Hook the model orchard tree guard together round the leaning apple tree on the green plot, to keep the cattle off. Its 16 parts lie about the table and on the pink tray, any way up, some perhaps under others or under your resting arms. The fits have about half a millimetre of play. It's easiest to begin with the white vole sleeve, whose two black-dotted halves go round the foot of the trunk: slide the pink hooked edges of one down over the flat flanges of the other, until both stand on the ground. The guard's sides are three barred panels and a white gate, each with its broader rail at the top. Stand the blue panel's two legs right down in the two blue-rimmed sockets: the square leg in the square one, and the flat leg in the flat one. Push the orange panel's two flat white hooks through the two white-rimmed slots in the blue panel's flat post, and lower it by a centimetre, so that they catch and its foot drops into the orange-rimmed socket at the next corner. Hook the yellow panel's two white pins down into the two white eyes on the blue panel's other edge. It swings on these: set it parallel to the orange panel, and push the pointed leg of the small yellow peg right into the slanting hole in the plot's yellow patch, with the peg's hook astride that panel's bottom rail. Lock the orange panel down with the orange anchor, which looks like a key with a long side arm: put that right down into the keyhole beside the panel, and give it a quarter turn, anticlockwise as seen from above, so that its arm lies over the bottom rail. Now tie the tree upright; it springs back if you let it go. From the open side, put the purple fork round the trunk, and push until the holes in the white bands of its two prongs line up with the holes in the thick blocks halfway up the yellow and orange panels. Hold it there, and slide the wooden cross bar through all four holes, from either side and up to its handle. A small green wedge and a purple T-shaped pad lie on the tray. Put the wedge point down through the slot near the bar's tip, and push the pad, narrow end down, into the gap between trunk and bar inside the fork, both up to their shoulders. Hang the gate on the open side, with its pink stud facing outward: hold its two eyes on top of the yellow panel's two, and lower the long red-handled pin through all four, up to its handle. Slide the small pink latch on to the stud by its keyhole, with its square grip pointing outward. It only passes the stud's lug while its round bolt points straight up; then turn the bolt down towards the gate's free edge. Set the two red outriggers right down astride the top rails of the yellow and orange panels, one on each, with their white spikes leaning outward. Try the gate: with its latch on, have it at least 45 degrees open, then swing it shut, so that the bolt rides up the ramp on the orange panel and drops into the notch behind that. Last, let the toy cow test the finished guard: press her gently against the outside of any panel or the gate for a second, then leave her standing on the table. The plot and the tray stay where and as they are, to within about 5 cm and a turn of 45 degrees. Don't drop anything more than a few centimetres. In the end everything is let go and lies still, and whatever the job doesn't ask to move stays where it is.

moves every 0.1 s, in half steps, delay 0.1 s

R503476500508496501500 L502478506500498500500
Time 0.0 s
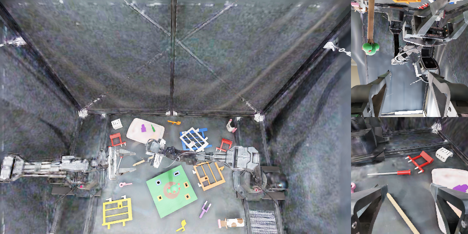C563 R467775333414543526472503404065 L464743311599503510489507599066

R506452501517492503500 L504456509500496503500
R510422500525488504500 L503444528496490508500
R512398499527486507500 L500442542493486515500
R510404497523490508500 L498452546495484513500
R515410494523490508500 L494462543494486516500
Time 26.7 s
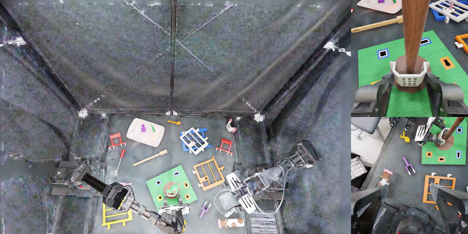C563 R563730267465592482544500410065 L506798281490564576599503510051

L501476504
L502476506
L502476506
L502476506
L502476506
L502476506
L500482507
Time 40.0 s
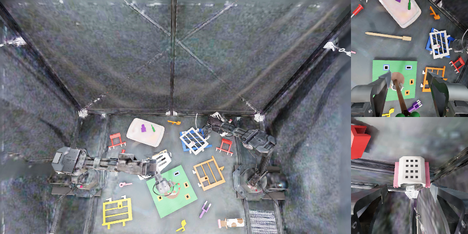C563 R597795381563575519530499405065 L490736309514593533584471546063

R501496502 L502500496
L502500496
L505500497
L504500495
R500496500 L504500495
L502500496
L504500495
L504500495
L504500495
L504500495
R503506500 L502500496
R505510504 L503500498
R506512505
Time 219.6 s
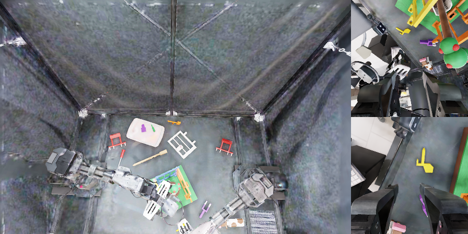C563 R527783231498600498544499410031 L504739259547583470551502586047

L500490507
L501492509
L501492509
L501492509
L501492509
L500492507
L500492507
L502494506
L501496504
L500496503
L501496504
L501496504
L501496504
L501496504
L501498504
L501496502
L501496502
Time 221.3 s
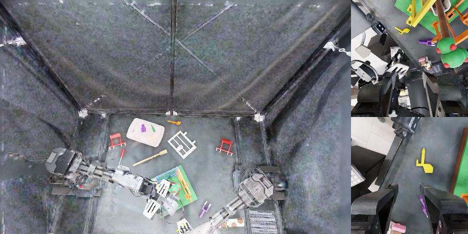C563 R527783231498600498544499410031 L504738259548583470551502586047

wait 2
R485516506502504499500 L498488521500494497500
R468530510 L496480542501488494500
R456542517500506500500 L495478558500484493500
R454546518501506502500 L495480562501484492500
R469528512 L496490540502490496500
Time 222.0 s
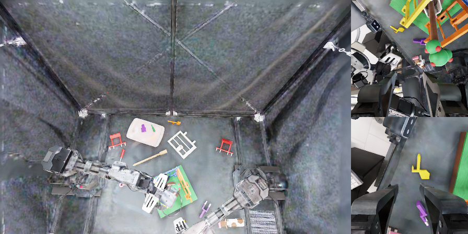C563 R520789234499600499541500409031 L503734268553581474543500590047

R482528506 L498496536502490496500
R487532502 L500504534500490497500
R490534503 L500504537501490494500
R492534506 L501504536501490494500
R496530508502502499500 L501504529502492496500
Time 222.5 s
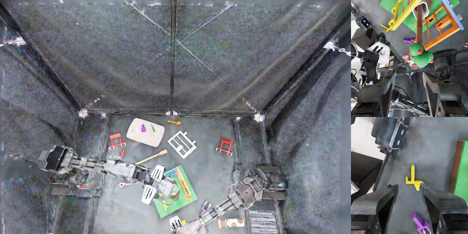C563 R517795234497600499540500408031 L503733276558579479536498593047

R500526507 L501506522500494497500
R500524507 L500506517502494499500
R500522507 L502506516502494499500
R502524506 L502506516500494497500
R502524506 L503504518
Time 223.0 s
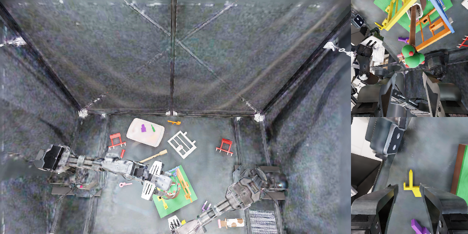C563 R515800235497600499540500408031 L502733280561577482532497595047

R505518507 L502506513
R505510507 L502506506
R506506505 L503506500
R506506505 L503506500
R506506505 L503506500
R506506505 L503506500
R503506505 L503506500
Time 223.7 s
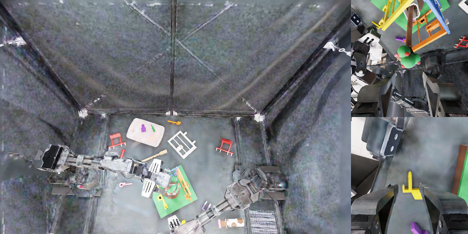C563 R515801235498600499539500408031 L502733282562577483530497595047

R502504503 L503506500
L503506500
L503506500
L502508499
L502508499
L502504499
L502504499
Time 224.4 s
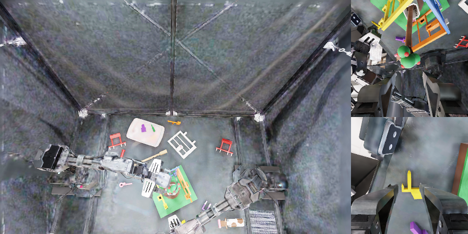C563 R516802235498600500540500408031 L502733282562577483531497595047

L502506499
L502504499
L502506499
L502504499
L502506499
L502504499
L502506499
L502506499
L502506499
L502506499
L502506499
R500504500 L502504499
R499510498 L502504499
R499512498499500498500 L502504499
R499514498 L502504499
R499514498500498497500 L502504499
R498512497 L502504499
R498510497 L502504499
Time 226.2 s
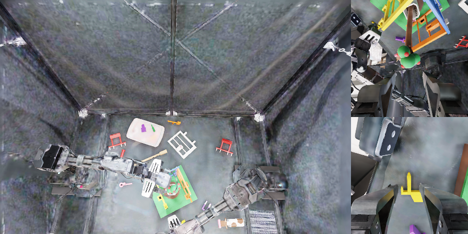C563 R516805236500600500540500409031 L502733282562577483531497595047

R497510495
R497508495
R497510495
R498512497
R500510497
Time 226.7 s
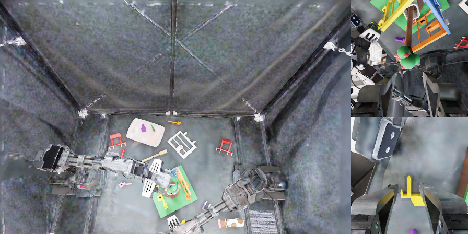C563 R515807235500600500541500409031 L503733282561577483531497595047

R502512499
R502514499
R502514499
R500514497
R502510499
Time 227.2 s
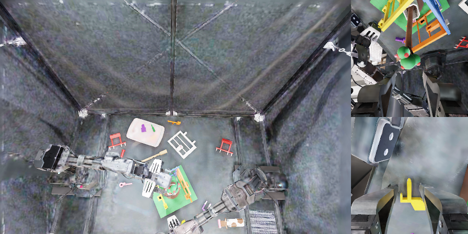C563 R515810235499600500541500409031 L503733282561577483531497595047

R502504499
hold
hold
R502500499500500500469
R502500499500500500469
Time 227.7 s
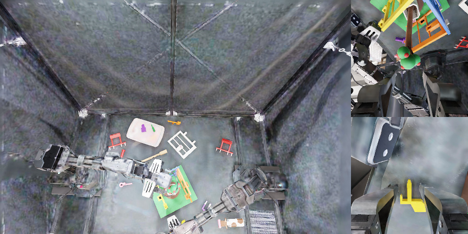C563 R515810235500600500541500409024 L503733282561577483531497595047

R499500498500500500484
R499500498500500500494
R499500498500500500494
R499500498500500500494
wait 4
R502474499 L496496501515506497500
R500448500 L490498503528512495500
R501422502501494502494 L486494498533516494500
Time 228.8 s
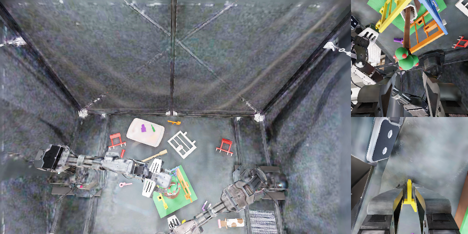C563 R516810236501600501541500409007 L503734283562578486532492594047

R499400506503486505494 L483494493531516492500
R499400508505484507494 L484496494527514493500
R506404515509476509494 L486496498530514493500
R514406522513466508494 L484496499535516494500
R517404524517460507494 L484496499540518494500
